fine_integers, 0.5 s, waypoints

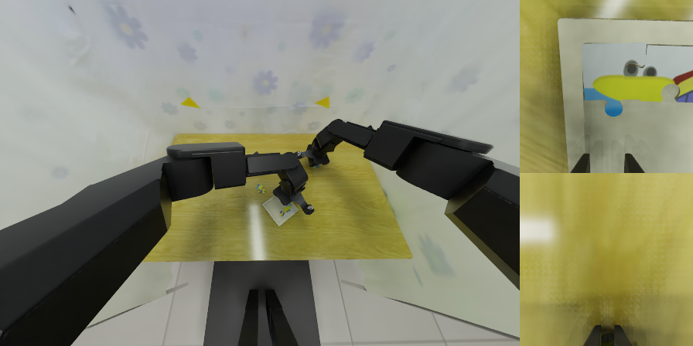R 597 -232 12, 1 0 -100, 99 14 1, 6. L 420 -85 32, 0 1 -100, -62 79 0, 17. Base. Camera 218 25 596, 49 -1 -87, 0 -100 1
59741,-23234,1220,20585,23642,93,631,41998,-8487,3222,-10244,29691,84,1743,0,0,0

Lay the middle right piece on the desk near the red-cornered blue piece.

59647,-23228,940,20613,23646,23,384,41565,-8562,2714,-10184,29717,245,1778,0,0,-3
